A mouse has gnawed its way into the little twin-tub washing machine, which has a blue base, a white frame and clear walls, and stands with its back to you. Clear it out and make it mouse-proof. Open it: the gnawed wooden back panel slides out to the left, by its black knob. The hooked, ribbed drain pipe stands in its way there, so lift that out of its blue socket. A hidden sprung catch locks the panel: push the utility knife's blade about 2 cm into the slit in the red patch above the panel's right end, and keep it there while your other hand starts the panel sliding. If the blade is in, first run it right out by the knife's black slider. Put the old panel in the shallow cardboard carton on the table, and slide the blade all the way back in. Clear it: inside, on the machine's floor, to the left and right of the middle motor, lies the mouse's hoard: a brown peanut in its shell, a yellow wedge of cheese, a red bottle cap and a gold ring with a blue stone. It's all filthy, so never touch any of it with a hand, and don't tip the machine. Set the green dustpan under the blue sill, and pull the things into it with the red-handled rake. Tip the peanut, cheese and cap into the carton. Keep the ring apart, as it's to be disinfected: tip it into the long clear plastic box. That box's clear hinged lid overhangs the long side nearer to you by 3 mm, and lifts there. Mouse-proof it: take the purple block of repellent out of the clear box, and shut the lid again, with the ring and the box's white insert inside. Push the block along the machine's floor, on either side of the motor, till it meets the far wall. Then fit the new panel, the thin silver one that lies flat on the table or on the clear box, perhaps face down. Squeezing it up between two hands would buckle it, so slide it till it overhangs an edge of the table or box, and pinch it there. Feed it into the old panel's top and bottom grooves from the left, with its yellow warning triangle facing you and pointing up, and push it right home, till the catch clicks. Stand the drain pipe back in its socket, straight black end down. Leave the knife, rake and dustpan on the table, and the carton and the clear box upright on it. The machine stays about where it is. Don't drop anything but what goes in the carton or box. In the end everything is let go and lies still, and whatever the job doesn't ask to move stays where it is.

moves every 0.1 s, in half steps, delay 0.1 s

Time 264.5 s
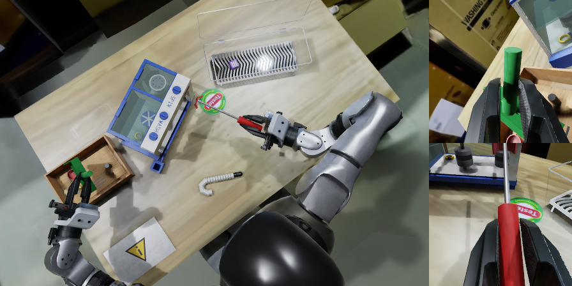C580 R513688298411524539539494592017e573641290 L423673265511523597573564477013e455660197

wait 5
L506498505489498512490
L512496511480498525490
L522498515470502535490
L526500516469502534490
L544504497471508528490
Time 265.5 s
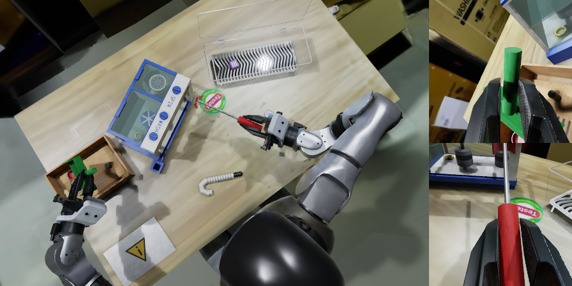C580 R513688298411524539539494592017e573641290 L426672267507536593564570469013e455657192

L561504481475514524490
L561506478482516516490
L563504476485518513490
L564504472488518510490
L571506465486520509490
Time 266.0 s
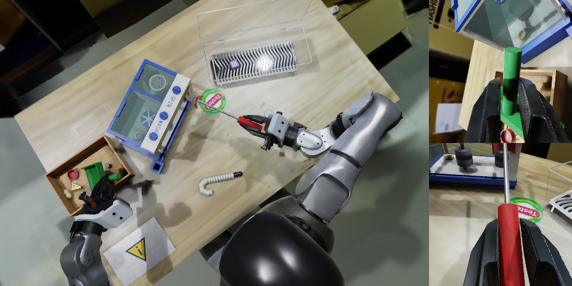C580 R513688298411524539539494592017e573641290 L439675262511552584550571450013e456652184

L550496478493514507490
L550494484495516509490e509496481
L557500482492518509490e509496481
L568504476489520512490
L545500484492514512490
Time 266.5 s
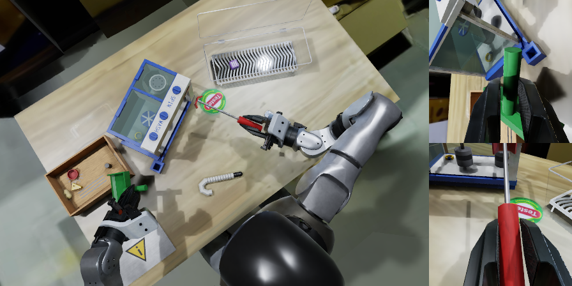C580 R513688298411524539539494592017e573641290 L454676256522560577539567437013e458649177

L548504492495516512490
L555508499495518512490
L571514497491524513490
L545512498493516510490
L546514507495516512490
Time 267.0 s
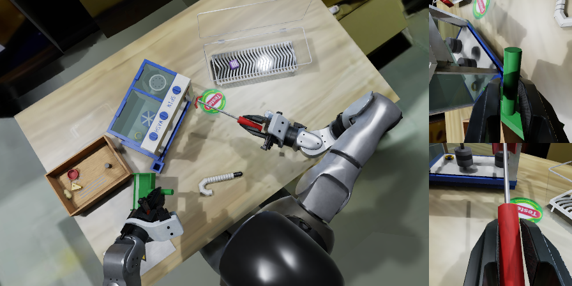C580 R513688298411524539539494592017e573641290 L468677255529565570524565428013e459648177

L553518513495518512490
L569522520495524514490
L541520511495514512490
L536528517498514514490
L539534528499516518490
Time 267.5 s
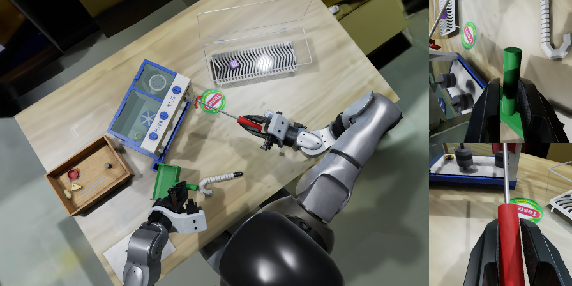C580 R513688298411524539539494592017e573641290 L481680258536569563509565424013e456654184

L553538540502520521490
L540548545505516524490e506552568
L529554551510514525490e514550562
L516552553512512525490
L506538538508508521490
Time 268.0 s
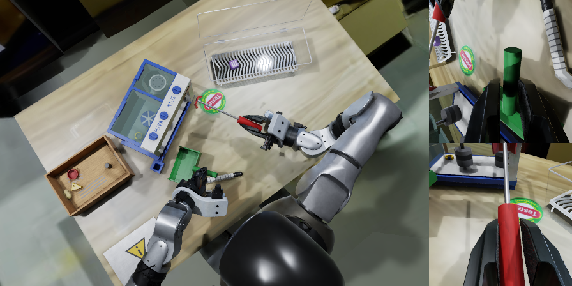C580 R513688298411524539539494592017e573641290 L493688267537571560490568427013e457663197

L504532534508506518490
L503526532509506517490
L504524534511506515490
L501520528509504514490
L502516524509504511490
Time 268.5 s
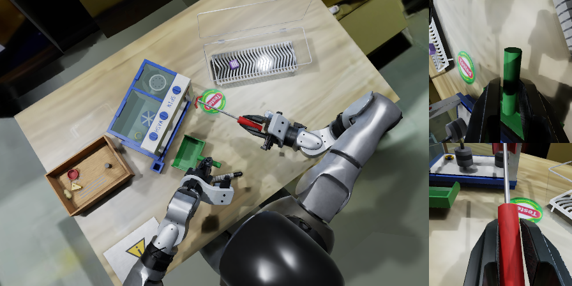C580 R513688298411524539539494592017e573641290 L495695274533572561478569431013e458666204

L499512521507504510490
L499508518506504508490
L501504517506502508490
L502504515507502507490
L499504516507502507490
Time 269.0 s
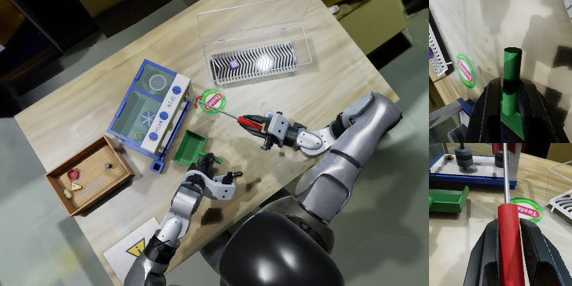C580 R513688298411524539539494592017e573641290 L496698276531572562473569433013e459667207

L499504516507502507490
L501502514506502505490
L500498511506502505490
L498496509504500504490
L499494507
